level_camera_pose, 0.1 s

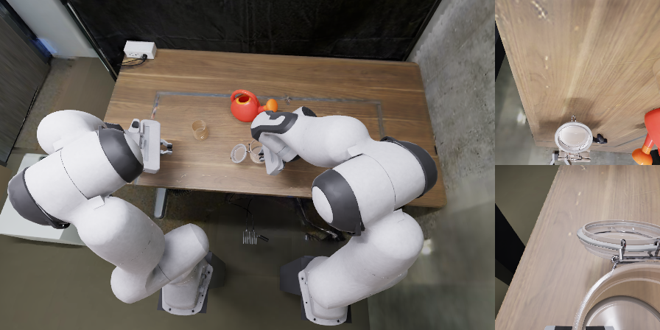R 54 986 446, -49 86 -11, -12 6 99, 6. L -293 941 458, 86 49 8, -11 3 99, 9. Camera 1100, 0 92 38, 100 0 0
R513747362451586489488506599006 L427735364586549508489503599009

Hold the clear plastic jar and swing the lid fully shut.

R523745359451586487486507599000 L436737364586550509489500599009
